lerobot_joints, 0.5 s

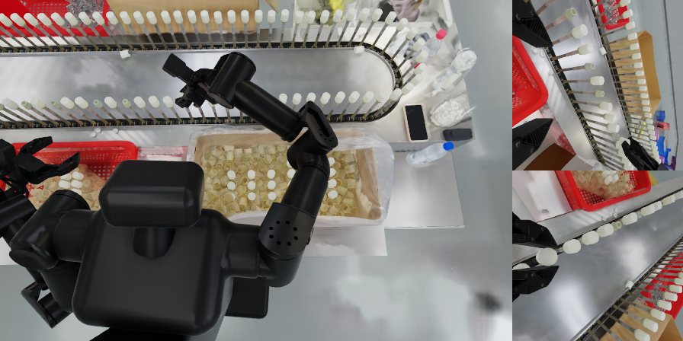R joints -64 -19 62 -99 -56 70 8, 469 117 389, 20 57 -80, 94 -35 -1, 27. L joints 33 7 61 -139 2 41 -76, 259 443 412, 75 -30 -59, -38 -93 0, 103. Camera 30 -177 1322, 22 2 -98, 10 -100 0
{"right_j1.pos": -64.0, "right_j2.pos": -19.2, "right_j3.pos": 61.6, "right_j4.pos": -98.8, "right_j5.pos": -55.7, "right_j6.pos": 70.3, "right_j7.pos": 8.2, "right_grip.pos": 27, "left_j1.pos": 32.8, "left_j2.pos": 6.8, "left_j3.pos": 60.5, "left_j4.pos": -139.3, "left_j5.pos": 2.0, "left_j6.pos": 41.4, "left_j7.pos": -76.4, "left_grip.pos": 100}

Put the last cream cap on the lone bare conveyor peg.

{"right_j1.pos": -64.7, "right_j2.pos": -18.2, "right_j3.pos": 63.2, "right_j4.pos": -96.3, "right_j5.pos": -54.5, "right_j6.pos": 68.5, "right_j7.pos": 9.0, "right_grip.pos": 16, "left_j1.pos": 32.8, "left_j2.pos": 6.8, "left_j3.pos": 60.5, "left_j4.pos": -139.3, "left_j5.pos": 2.0, "left_j6.pos": 41.4, "left_j7.pos": -76.4, "left_grip.pos": 100}
